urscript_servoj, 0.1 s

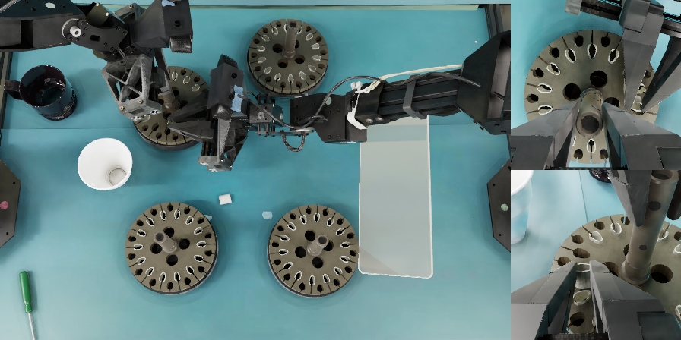R joints -16 35 15 -21 -30 15, 133 124 58, 9 93 -36, 100 -10 0, 8. L joints 33 -3 34 -16 37 35, 176 132 112, 7 -40 -91, -99 -15 -1, 16. Camera -157 6 797, 28 -1 -96, 0 -100 1
servoj([-0.2762, 0.6055, 0.2555, -0.3663, -0.5157, 0.2620]) # right
rq_move(224) # right
servoj([0.5720, -0.0544, 0.6012, -0.2848, 0.6511, 0.6111]) # left
rq_move(193) # left

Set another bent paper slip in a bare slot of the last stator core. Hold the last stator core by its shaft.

servoj([-0.2677, 0.5973, 0.2391, -0.3669, -0.5176, 0.2641]) # right
rq_move(255) # right
rq_move(255) # left
